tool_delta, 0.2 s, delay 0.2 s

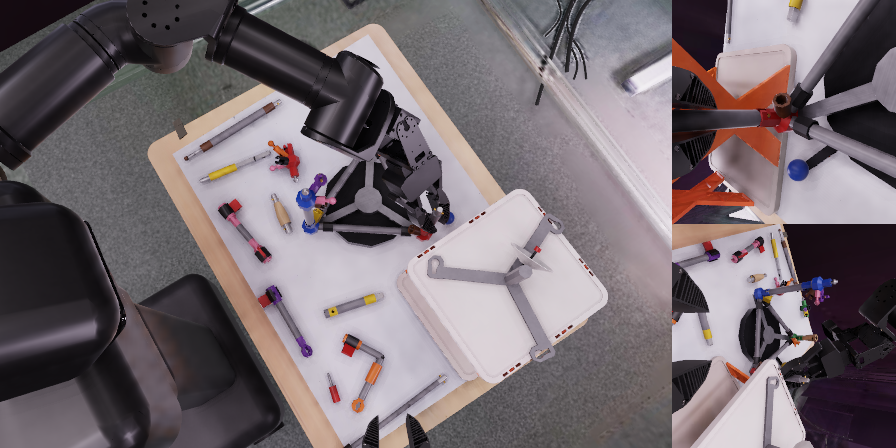R 80 830 -79, -3 46 89, 100 0 4, 39. L 176 956 249, 43 77 -48, 74 1 67, 18. Camera 1102, 0 97 25, 100 0 0

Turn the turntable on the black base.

R500500500500500500501 L519546484479500476499
